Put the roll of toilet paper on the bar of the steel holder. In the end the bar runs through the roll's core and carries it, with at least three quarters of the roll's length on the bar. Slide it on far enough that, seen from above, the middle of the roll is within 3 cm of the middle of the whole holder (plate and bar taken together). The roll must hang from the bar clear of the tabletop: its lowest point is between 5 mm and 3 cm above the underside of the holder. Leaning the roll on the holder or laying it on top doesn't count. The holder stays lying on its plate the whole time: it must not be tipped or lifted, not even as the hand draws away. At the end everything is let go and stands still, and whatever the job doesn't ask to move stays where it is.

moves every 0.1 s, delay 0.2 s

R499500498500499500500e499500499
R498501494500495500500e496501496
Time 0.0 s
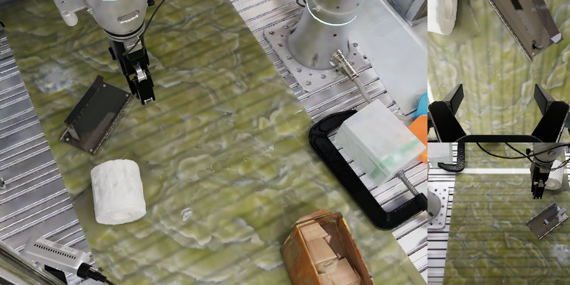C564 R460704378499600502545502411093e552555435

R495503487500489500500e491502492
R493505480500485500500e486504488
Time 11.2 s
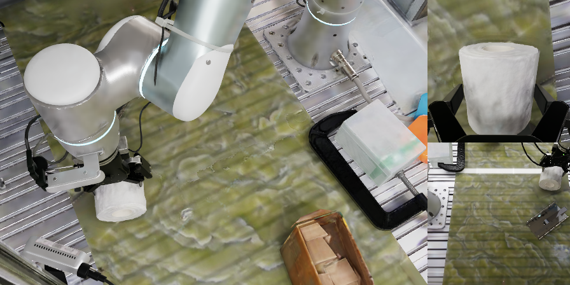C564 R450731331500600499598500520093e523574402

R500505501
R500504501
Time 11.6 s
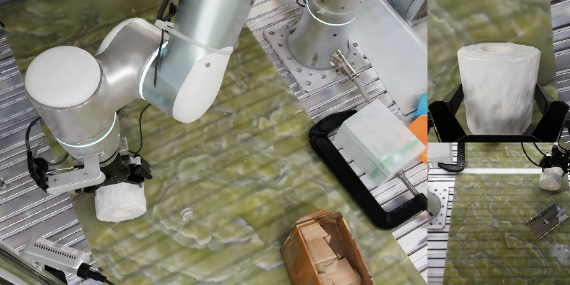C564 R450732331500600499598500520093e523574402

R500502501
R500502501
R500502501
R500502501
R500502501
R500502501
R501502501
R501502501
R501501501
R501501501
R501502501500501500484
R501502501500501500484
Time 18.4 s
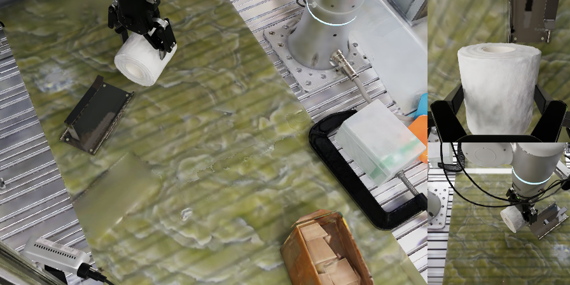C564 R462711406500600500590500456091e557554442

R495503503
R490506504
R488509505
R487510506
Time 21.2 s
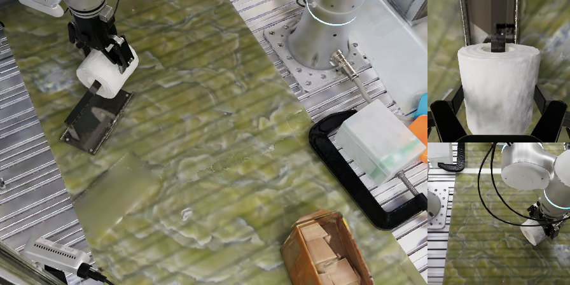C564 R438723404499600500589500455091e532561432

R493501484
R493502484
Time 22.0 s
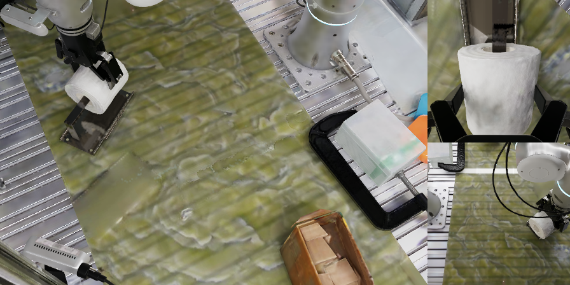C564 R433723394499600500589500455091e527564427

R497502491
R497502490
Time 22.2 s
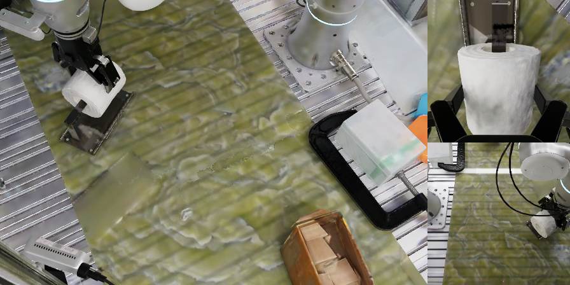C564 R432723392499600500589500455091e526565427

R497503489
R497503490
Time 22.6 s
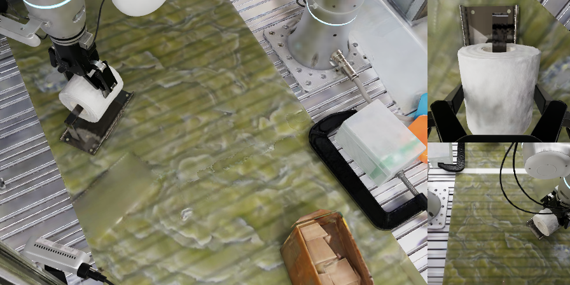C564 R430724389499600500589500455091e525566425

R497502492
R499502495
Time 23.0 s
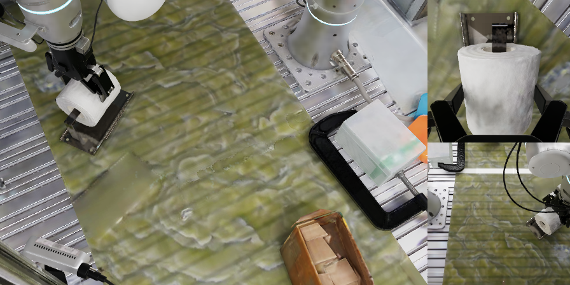C564 R429724386499600500589500455091e523566424

R499503495
R499503495
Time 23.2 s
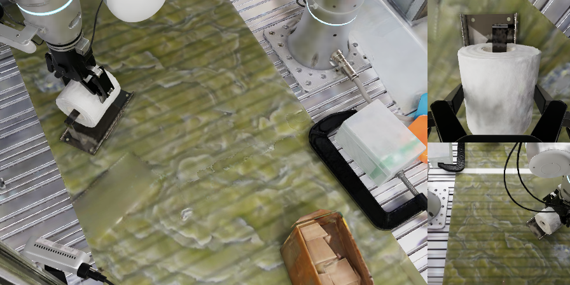C564 R429724386499600500589500455091e523567424

R499503495
R499502495
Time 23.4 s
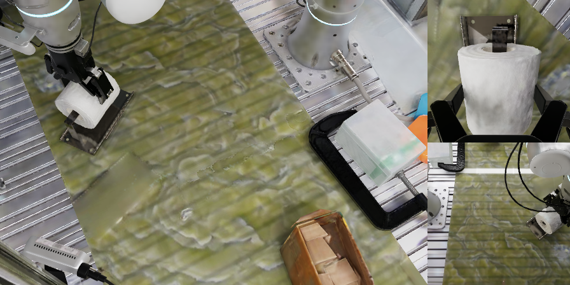C564 R429725385499600500589500455091e523567423

R499502495
R499502495
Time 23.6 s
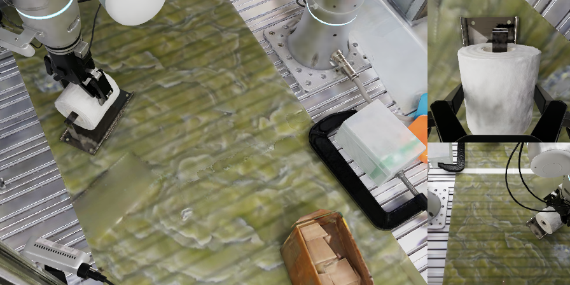C564 R428725385500600500590500455091e522567423

R499502496
R499502497
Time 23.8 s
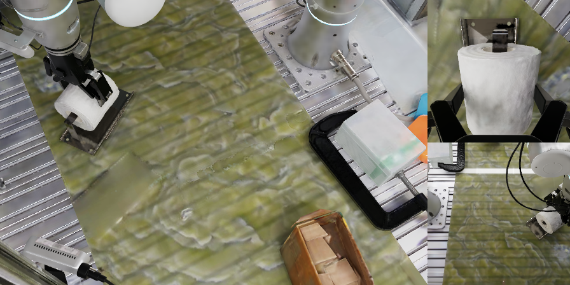C564 R428725384500600500589500455091e522568423

R500503497
R500503496
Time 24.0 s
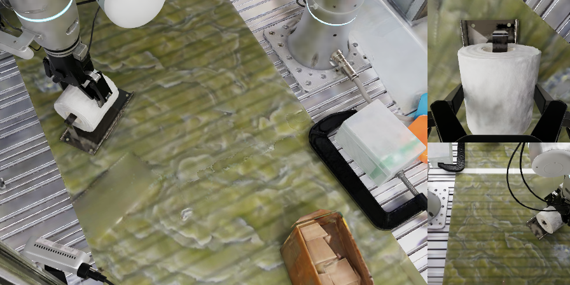C564 R428726384500600500590500455091e522568422

R499504496
R499504496
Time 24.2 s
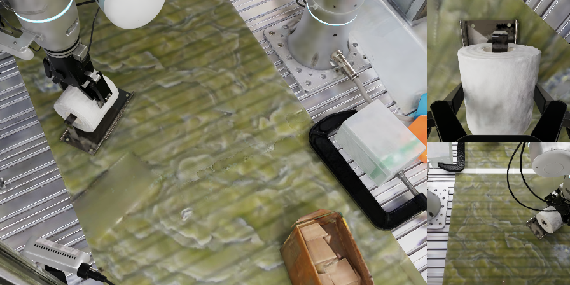C564 R428726384500600500590500455091e521568422

R499503497
R499502497
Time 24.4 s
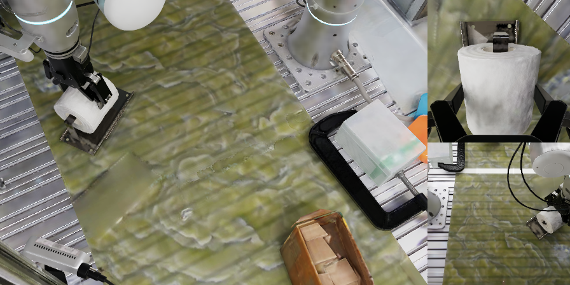C564 R428727383500600500590500455091e521568422

R499501498
R500501498
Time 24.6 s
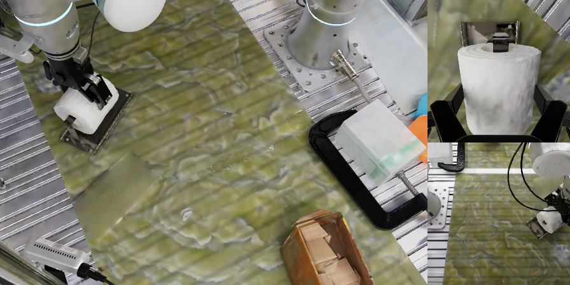C564 R428727383500600500590500455091e521569422

hold
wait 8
R500500500500500500514
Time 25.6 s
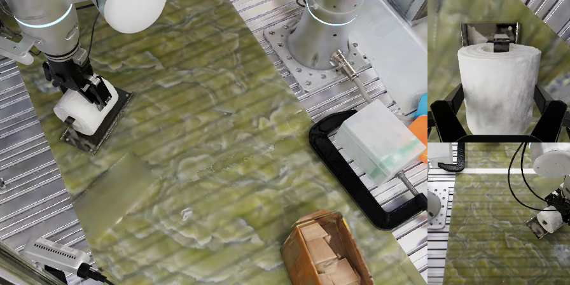C564 R428727383500600500590500456091e520569421

hold
hold
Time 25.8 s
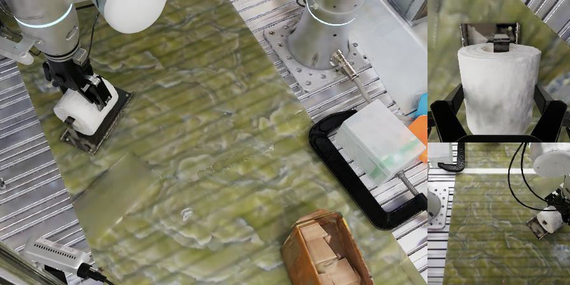C564 R428727383500600500590500456091e520569421

hold
R500494500
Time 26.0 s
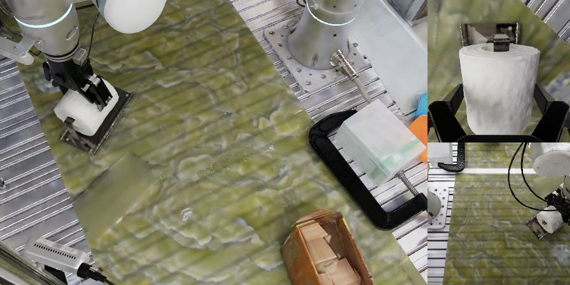C564 R428727383500600500590500456093e520569421

R500488500
R499483499
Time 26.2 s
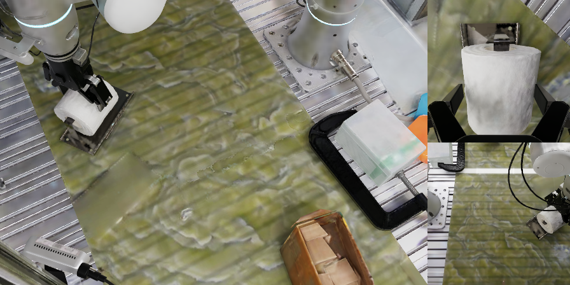C564 R428727383500600500590500456093e521569422

R497481499
R497481500
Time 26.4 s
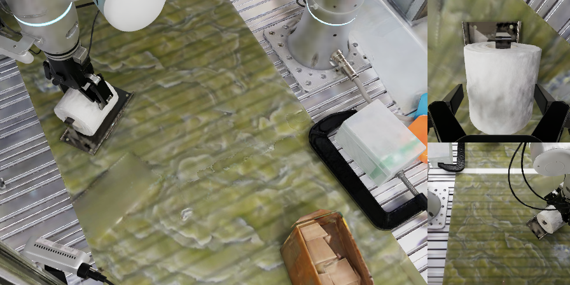C564 R428725383500600500590500456093e521568422

R498482500
R498482500
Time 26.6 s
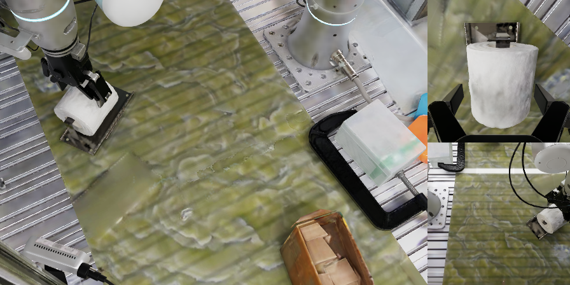C564 R428722382500600500590500456093e523567423

R498482500
R498482500
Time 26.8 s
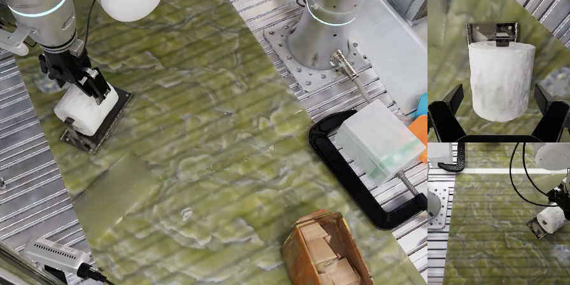C564 R428719382500600500590500456093e524566424

R497481500
R498481501
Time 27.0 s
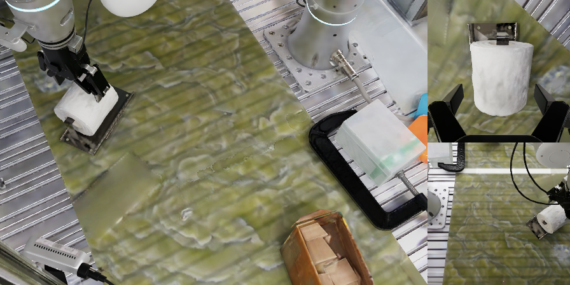C564 R428716382500600500590500456093e526565424

R497482500
R498489500
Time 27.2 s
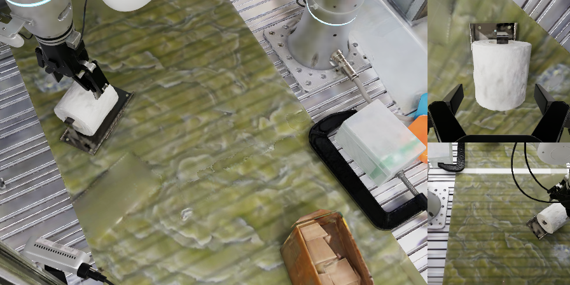C564 R428713382500600500590500456093e527564425

R498495500
R500498502
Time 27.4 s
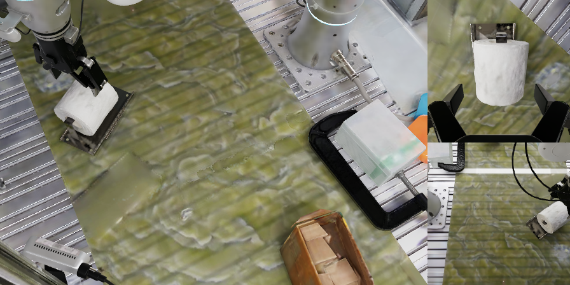C564 R428711382500600500590500456093e528564426

R500499502
R500499502
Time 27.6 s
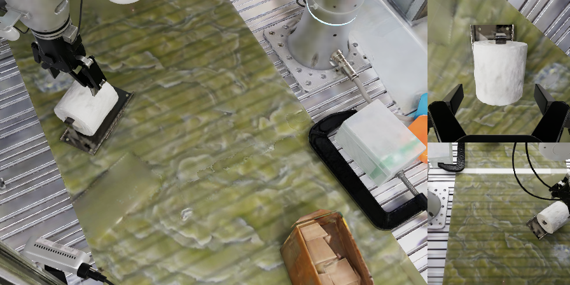C564 R427710382499600500590501456093e528564426

hold
hold
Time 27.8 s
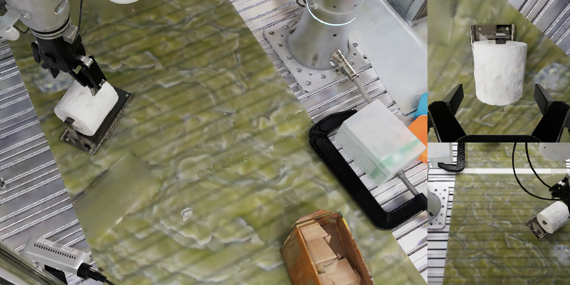C564 R427710382499600500590501456093e528564426

hold
hold
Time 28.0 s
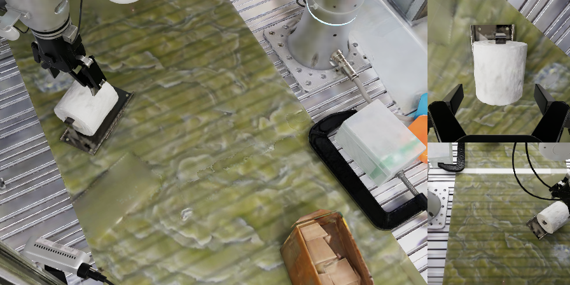C564 R427710382499600500590501456093e528564426

hold
hold
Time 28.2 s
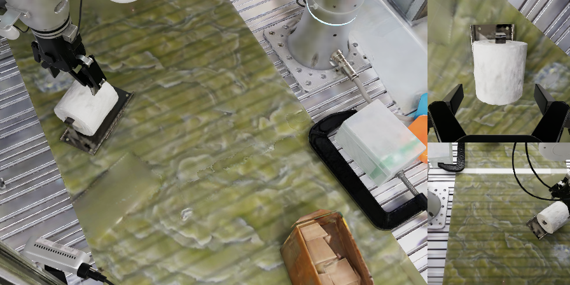C564 R427710382499600500590500456093e528564426

hold
hold
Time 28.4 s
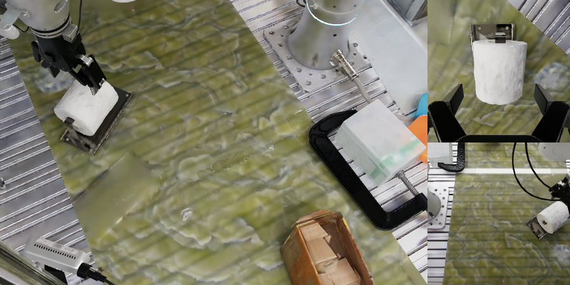C564 R427710382499600500590500456093e528564426

hold
hold
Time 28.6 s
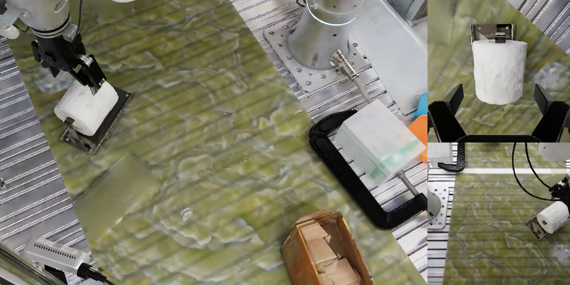C564 R427710382499600500590500456093e528564426

done
